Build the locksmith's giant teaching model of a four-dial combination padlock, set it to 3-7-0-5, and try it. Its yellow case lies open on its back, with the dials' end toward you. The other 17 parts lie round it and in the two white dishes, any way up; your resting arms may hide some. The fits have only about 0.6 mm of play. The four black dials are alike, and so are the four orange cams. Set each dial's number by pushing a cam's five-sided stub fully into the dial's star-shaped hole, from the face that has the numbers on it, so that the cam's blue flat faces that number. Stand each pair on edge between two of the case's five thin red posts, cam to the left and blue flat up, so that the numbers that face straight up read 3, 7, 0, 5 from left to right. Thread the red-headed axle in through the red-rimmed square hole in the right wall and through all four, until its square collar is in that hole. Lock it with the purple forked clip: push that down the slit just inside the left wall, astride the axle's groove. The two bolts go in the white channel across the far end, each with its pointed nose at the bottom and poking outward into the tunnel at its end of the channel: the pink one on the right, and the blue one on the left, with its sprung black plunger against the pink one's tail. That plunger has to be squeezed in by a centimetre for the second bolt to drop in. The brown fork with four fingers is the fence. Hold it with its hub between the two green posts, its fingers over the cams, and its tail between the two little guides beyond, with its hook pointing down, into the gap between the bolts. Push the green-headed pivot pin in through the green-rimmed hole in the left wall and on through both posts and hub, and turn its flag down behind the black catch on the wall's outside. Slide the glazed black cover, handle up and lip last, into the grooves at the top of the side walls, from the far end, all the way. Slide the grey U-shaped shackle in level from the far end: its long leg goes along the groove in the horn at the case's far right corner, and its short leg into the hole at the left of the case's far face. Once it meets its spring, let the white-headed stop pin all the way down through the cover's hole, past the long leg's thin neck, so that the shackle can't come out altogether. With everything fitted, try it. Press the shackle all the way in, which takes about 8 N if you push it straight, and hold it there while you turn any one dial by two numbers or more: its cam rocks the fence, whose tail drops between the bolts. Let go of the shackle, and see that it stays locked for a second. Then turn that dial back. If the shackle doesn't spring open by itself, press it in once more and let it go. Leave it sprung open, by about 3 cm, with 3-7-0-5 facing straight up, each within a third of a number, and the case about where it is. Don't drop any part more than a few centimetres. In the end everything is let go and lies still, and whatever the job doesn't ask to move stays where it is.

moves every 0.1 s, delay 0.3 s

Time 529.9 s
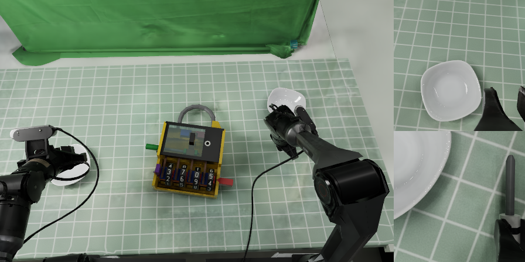C564 R571708344534593509537495407016 L416670319492577563599503510026

R456460506505502526490
R455463503503501526490
R454463502502500527490
R454464500502499526490
